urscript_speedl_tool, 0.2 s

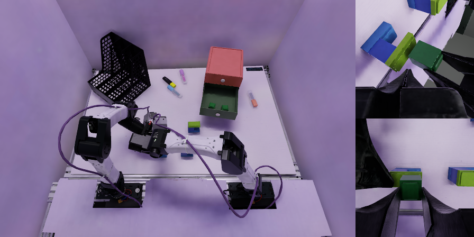R -97 831 358, -1 78 63, 100 1 1, 31. L -135 859 371, 77 57 -27, 55 -82 -18, 0. Camera 952, -2 86 52, 100 2 0

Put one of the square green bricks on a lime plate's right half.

speedl(in_tool([-0.002, 0.000, -0.001, 0.00, 0.00, 0.00]), a=5) # right
rq_move(202) # right
speedl(in_tool([0.000, 0.000, 0.000, 0.00, 0.00, 0.00]), a=5) # left
rq_move(255) # left
